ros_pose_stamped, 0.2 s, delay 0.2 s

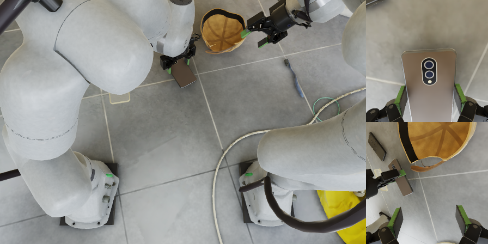R 470 -254 183, 0 57 -82, -1 -82 -57, 87. L 451 5 39, -1 1 -100, 49 -87 -1, 78. Camera -118 23 920, 35 -4 -94, -1 -100 4
right_pose: {position: {x: 0.4696, y: -0.2537, z: 0.1828}, orientation: {x: -0.954, y: 0.003, z: 0.003, w: 0.299}}
right_gripper: {position: 0.0874}
left_pose: {position: {x: 0.4509, y: 0.0050, z: 0.0391}, orientation: {x: -0.967, y: -0.255, z: 0.001, w: 0.006}}
left_gripper: {position: 0.0776}

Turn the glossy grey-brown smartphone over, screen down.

right_pose: {position: {x: 0.4694, y: -0.2533, z: 0.1830}, orientation: {x: -0.954, y: 0.002, z: 0.004, w: 0.300}}
right_gripper: {position: 0.0876}
left_pose: {position: {x: 0.4509, y: 0.0057, z: 0.0378}, orientation: {x: -0.967, y: -0.254, z: 0.002, w: 0.007}}
left_gripper: {position: 0.0376}
